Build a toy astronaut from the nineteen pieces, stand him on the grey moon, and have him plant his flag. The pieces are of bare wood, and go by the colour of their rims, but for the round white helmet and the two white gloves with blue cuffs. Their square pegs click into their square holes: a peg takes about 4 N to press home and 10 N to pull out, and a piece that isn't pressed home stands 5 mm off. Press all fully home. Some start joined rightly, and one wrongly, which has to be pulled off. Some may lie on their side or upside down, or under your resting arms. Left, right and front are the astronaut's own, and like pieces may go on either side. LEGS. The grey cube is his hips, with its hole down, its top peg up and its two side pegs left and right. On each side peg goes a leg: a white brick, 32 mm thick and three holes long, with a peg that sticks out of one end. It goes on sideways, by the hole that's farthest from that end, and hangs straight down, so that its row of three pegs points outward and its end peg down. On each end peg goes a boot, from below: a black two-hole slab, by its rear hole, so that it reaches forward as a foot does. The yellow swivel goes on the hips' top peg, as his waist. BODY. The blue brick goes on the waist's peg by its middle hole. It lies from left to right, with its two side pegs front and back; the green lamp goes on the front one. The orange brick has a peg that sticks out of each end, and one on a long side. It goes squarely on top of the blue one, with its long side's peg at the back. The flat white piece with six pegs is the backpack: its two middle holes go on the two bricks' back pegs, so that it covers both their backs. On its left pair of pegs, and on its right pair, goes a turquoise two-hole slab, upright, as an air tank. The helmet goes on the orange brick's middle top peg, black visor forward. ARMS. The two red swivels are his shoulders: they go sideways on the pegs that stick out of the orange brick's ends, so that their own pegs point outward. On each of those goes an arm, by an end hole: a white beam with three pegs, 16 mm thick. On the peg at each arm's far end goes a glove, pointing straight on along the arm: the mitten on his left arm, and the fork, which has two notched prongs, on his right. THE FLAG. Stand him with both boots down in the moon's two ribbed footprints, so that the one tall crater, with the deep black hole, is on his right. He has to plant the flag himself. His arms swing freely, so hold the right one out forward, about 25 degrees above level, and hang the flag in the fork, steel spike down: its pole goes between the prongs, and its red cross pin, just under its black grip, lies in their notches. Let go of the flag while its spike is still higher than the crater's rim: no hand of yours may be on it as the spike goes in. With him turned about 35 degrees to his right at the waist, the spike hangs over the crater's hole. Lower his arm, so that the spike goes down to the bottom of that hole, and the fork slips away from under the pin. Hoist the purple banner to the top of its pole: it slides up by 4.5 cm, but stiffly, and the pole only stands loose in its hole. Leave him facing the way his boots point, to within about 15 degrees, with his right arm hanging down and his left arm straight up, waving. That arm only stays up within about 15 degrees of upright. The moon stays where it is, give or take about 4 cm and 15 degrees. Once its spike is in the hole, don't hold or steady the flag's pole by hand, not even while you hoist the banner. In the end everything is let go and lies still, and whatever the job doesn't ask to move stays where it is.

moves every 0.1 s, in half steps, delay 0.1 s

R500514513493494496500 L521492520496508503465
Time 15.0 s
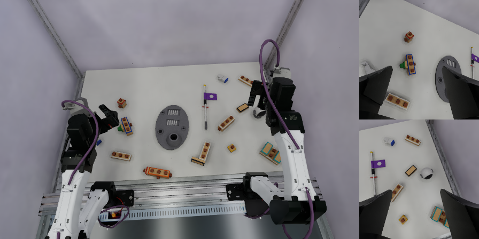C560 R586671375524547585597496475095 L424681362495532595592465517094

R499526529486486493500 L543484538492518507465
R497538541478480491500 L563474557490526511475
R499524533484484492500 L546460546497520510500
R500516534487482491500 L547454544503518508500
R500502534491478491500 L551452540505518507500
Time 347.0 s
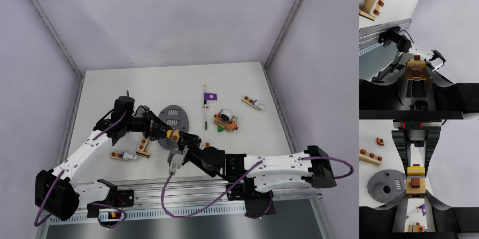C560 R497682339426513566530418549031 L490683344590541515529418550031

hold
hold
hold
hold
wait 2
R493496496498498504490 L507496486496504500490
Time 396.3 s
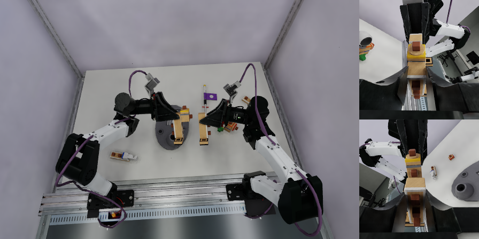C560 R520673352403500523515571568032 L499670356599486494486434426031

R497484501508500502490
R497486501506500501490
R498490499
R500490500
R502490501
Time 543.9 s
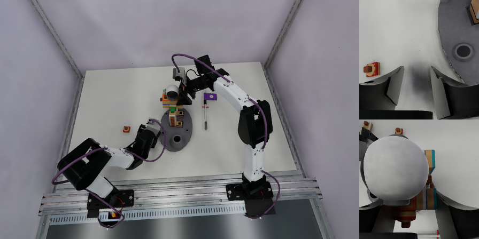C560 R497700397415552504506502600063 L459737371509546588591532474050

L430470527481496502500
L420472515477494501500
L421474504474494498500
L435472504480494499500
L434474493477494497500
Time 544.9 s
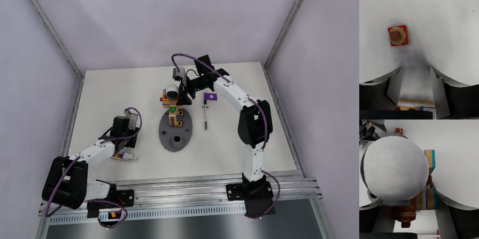C560 R497700397415552504506503600063 L434740362503581559596513477050

L472434533490486481500
L491434565503492486500
L499444580510496489500
L498448582515496492500
L494444585522494493500
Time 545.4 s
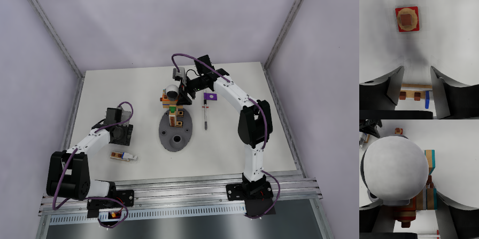C560 R497700397415552504506503600063 L431738360505591540598502482050

L492440586526494493500
L490440585528494494500
L490442585528496494500
L489442587527496496500
L488442584527496496500
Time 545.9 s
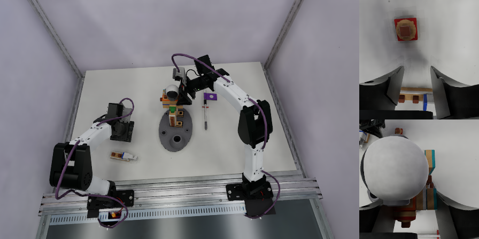C560 R497700397415552504506503600063 L432738363506593537599500483050

L486442579529496497500
L485442573530496495500
L485442569530496495500
L485442569530496495500
L486442571530496498500
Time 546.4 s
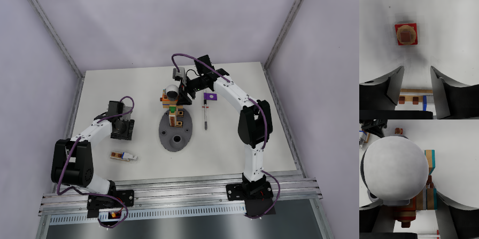C560 R497700397415552504506503600063 L432738365507593536599499484050

L486442571530496498500
L487448565530498498500
L491462547523500499500
L496474529516502499500
L502480519512502499500
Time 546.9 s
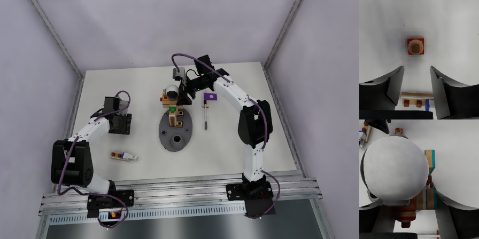C560 R497700397415552504506503600063 L430733372507590544599499487050

L503484513509502500500
L502492505
hold
L499504497
L500506496
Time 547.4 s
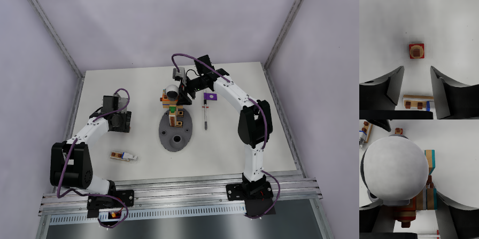C560 R497700397415552504506503600063 L430730374508587549599499486050

L500506496
L500506496
L500506496
L500506496
L500504496
L500504496
L500504496
L501512507499496502509
L501520516502492501509
L501532525502490501506
L500542527499490502500
L501538521499492502500
L499536515498494504500
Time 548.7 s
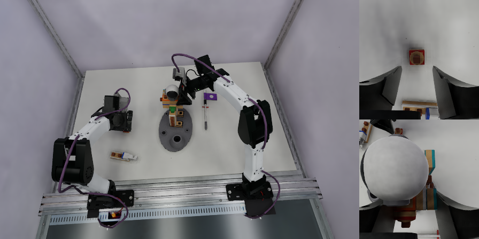C560 R497700397415552504506503600063 L430733377507587549599499488059

L500530513
L500532509
L499534506496496503500
L498534504495496502500
L498530499495496502500
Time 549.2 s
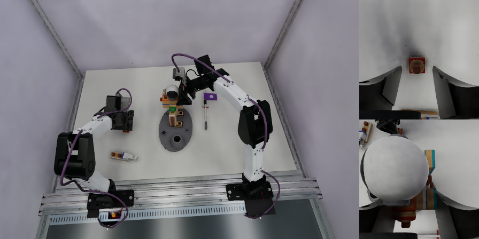C560 R497700397415552504506503600063 L431736380507586550599499488059

L498530499495496502500
L498528499496496503500
L498526499496496503500
L498524495495496502500
L497520492495496502500
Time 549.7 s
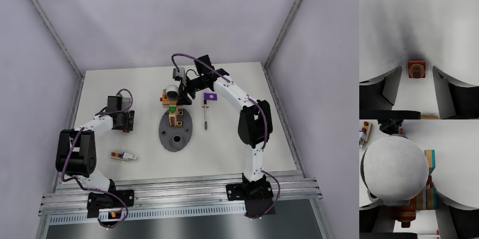C560 R497700397415552504506503600063 L431739381507586550599499488059

L497518492495496502500
L497518492495496502500
L497518492495496502500
L497516492496496503500
L497512492
L498508495
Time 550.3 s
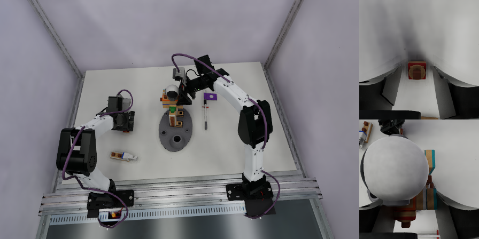C560 R497700397415552504506503600063 L431741380506587549599499489059

L499504497
L500504496
L500504496
L500504496
L500504496
L500504496
L498504495
L498504495
L500504496
L500504496
L500504496497500501460
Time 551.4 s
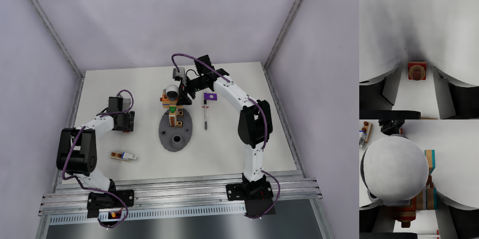C560 R497700397415552504506503600063 L431741381505587549600500490059

L498504495497500501460
L497504494497500501460
L494504495497500501470
L494504495497500501470
L496504495497500501470
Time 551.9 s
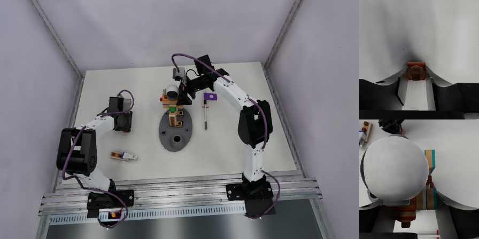C560 R497700397415552504506503600063 L431741381505587549599500490030

L498504495
L498504495
L498504495
L498504495
L498504495
L498504495
L498504495
L498504495
L498504495
L498504495
L498504495
L498504495
L498504495
L497484487493500501490
L498464478490500502490
L505440482491498495490
L512416490494494490490
L529416506497488476490
L543414527502478465490
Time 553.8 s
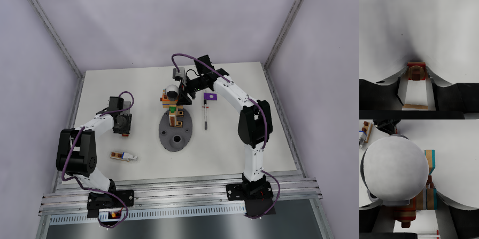C560 R497700397415552504506503600063 L431740374504592539600499491030

L555422533501472455490
L561432529496468451490
L564436529493468449490
L565442527488466449490
L564442524485466450490
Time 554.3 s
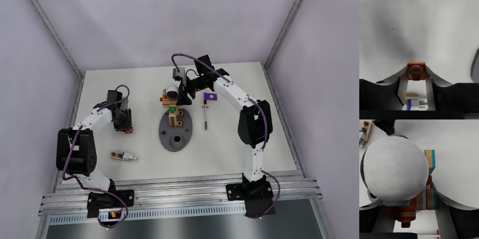C560 R497700397415552504506503600063 L436734374513593533599484505030

L565438527485466450490
L563432526485466450490
L562430528483464451490
L560428527482464452490
L560426527480464451490
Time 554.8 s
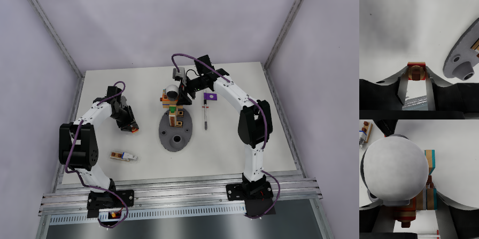C560 R497700397415552504506503600063 L444730374529593522588465531030

L559424526479464453490
L557422525479464453490
L553420528476464454490
L553418528476464454490
L550416530474464455490
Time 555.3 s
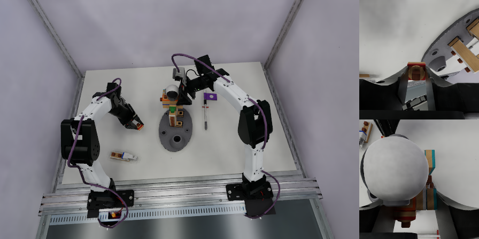C560 R497700397415552504506503600063 L451725375543589513571457555030

L549416527473466457490
L548414529473466457490
L546412528473466457490
L543412531470466458490
L540410532470466458490
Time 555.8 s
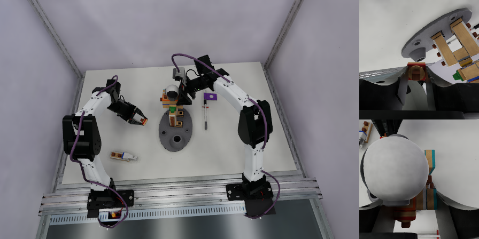C560 R497700397415552504506503600063 L457719377556583506551460576030

L538412535469466459490
L536412534468468461490
L534414535470470462490
L531414536472470463490
L527418534472472463490
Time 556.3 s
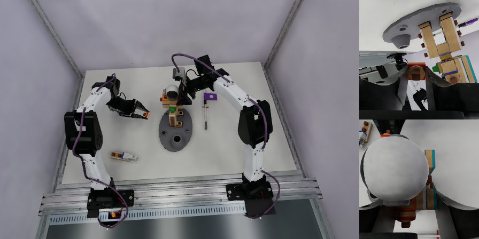C560 R497700397415552504506503600063 L461712381567574500531472591030

L526420536471474465490
L525424540475476467490
L525426540475476467490
L523432539476478467490
L521434542478478468490
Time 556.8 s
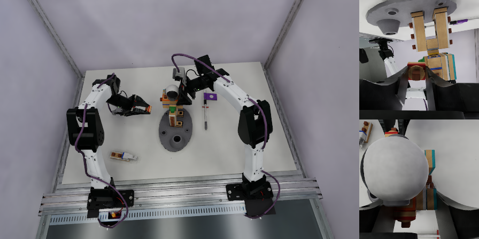C560 R497700397415552504506503600063 L464708385575566497515488598030

L520440544482480470490
L518442543484482474490
L520442544489484474490
L522442545494486477490
L520442535498488478490
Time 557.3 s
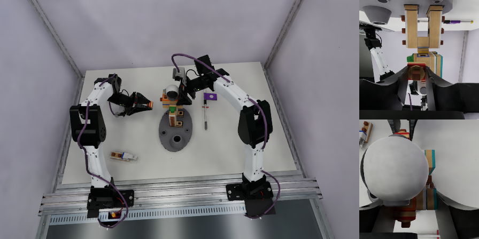C560 R497700397415552504506503600063 L466708390580560495505501600030

L525442526503492481490
L530442520506496483490
L533442515508498484490
L537444512511500483490
L538444509511502483490
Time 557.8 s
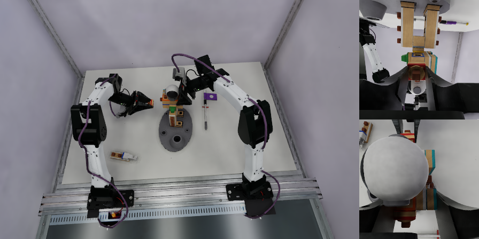C560 R497700397415552504506503600063 L467708392581559496500506600030

L539444507511502483490
L531444505510500485490
L526444507508500484490
L521444507508500484490
L519442507510500485490
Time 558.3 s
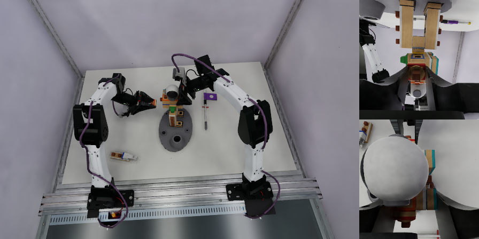C560 R497700397415552504506503600063 L470708392581559496501506600030

L519442507511500483490
L519442507511500483490
L517444506510500485490
L513450505511500488490
L507456504511500492490
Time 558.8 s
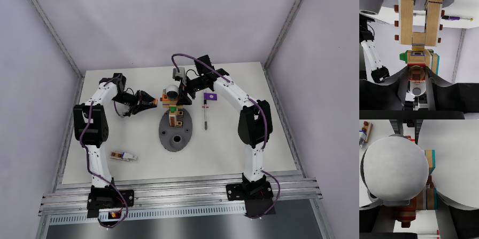C560 R497700397415552504506503600063 L472706393583555495501506600030

L503466504509500496490
L500480504505500498490
hold
L498510499
L498512499
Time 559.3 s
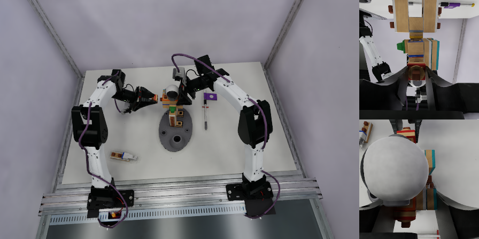C560 R497700397415552504506503600063 L472700393585552499501501600031

L498512499
L498512499
L498512499
L498510499
L498510499
L498510499
L498510499
L501512498495504502490
L505514496492508503490
L509514496492508503490
L511512497495508502490
L511508492495506502490
L507504495
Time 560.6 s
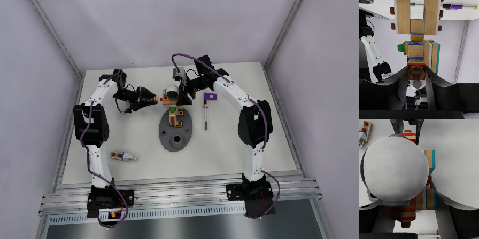C560 R497700397415552504506503600063 L473701393585552495504503600031

L504504497
L503506499
L503508499
L503508499
L501506498
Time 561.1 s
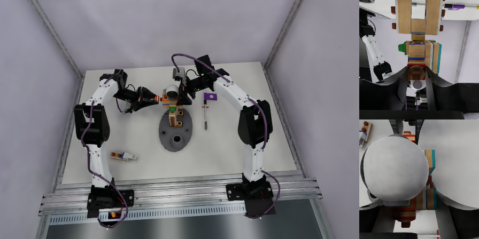C560 R497700397415552504506503600063 L474701393585552494505504600031

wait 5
L502498501
L503494499
L503494499
L503494499
L503496499
L500496500
L500496500
L500496500
L500496500
L500496500
L500496500
L500494500
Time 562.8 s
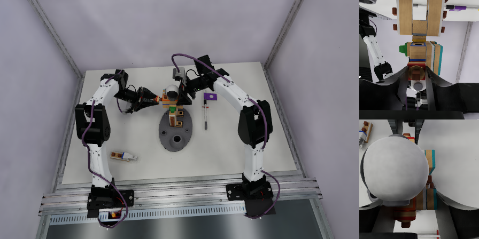C560 R497700397415552504506503600063 L474701393585553493506505600031

L500494500
L500496500
L500496500
L500494500502500496490
L500494500504502493490
L499494502504502493490
L500494500504502493490
L500494500503500495490
L500494500503500495490
L500496500503500495490
L500496500503500495490
L500496500503500495490
hold
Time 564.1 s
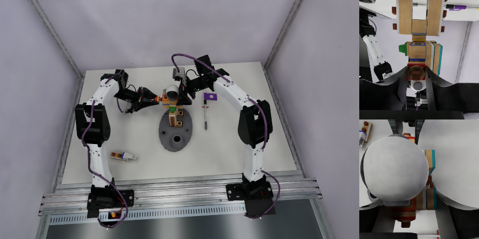C560 R497700397415552504506503600063 L474701393585552493506504600031

hold
hold
hold
hold
hold
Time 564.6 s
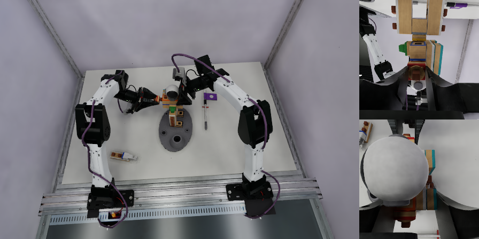C560 R497700397415552504506503600063 L475701393586551493506504600031

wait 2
L504496500
L509494500499500502490
L511496501
L512496502
L511496501
L508496502
L505496503
L506496501
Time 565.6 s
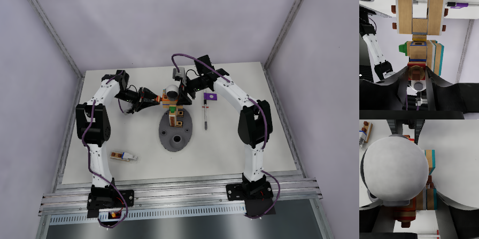C560 R497700397415552504506503600063 L475701393586551492506504600031

L506496501
L505496503
L506496501
L506496501
L504496500
L504498500
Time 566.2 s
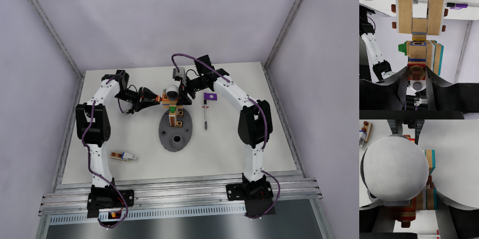C560 R497700397415552504506503600063 L475701393586551493505506600031

L504498500
L504498500
L504498500
L504498502
L503498499
